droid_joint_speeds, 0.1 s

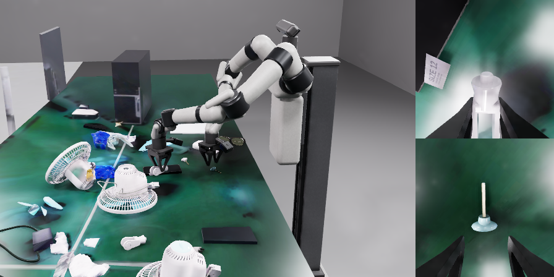R joints -44 48 -85 -130 -42 41 -71, 278 -46 40, -1 1 -100, 79 61 -1, 43. L joints -54 21 -64 -74 -32 -7 -75, 495 43 59, -1 1 -100, -64 77 2, 24. Camera 477 1802 824, -9 -93 -34, -100 10 0

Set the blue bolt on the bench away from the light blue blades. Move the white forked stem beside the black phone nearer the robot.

[0.00, 0.20, 0.38, 0.06, 0.34, -0.02, -0.09, 0.42, -0.07, 0.59, -0.28, -0.66, 0.17, 0.14, 0.18, 1.00]
